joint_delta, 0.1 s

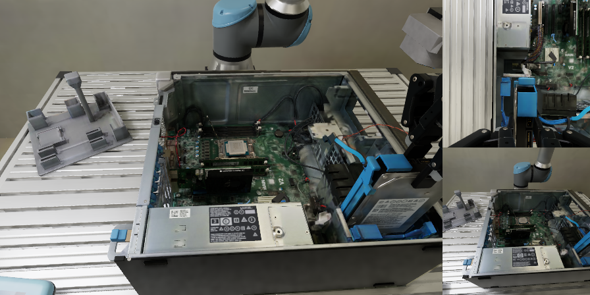R joints 91 -76 85 -100 -90 -88, 589 149 250, 1 0 -100, -100 2 -1, 27. Camera 764 -92 485, -69 6 -72, 7 100 1

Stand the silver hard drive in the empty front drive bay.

R498520561420500498473
